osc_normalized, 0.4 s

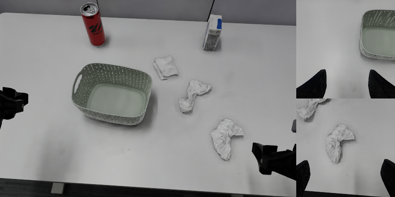R 172 -267 190, 57 14 -81, 7 -99 -12, 83. L 221 278 252, 54 -9 -84, -9 -99 5, 50. Camera 24 -12 678, 45 3 -89, 8 -100 0

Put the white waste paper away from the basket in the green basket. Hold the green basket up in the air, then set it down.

[0.176, 0.229, -0.450, -0.108, 0.398, -0.051, -0.67, 0.436, -0.169, -0.435, -0.048, 0.349, -0.057, 0.01]
